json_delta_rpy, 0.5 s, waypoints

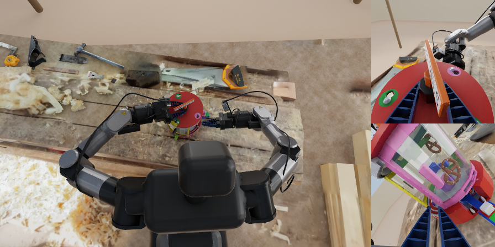R 359 -89 80, -1 99 -13, 71 -9 -70, 12. L 396 19 219, 24 -94 -24, -97 -24 0, 37. Camera -14 33 1271, 30 -2 -95, -5 -100 1

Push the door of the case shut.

{"right": {"rotation": {"roll": 0.0, "pitch": 0.1, "yaw": 0.1}, "grip": 0.13}, "left": {"position": {"x": -0.2, "y": 0.2, "z": -0.8}, "rotation": {"roll": 0.0, "pitch": -0.2, "yaw": -0.2}, "grip": 0.52}}
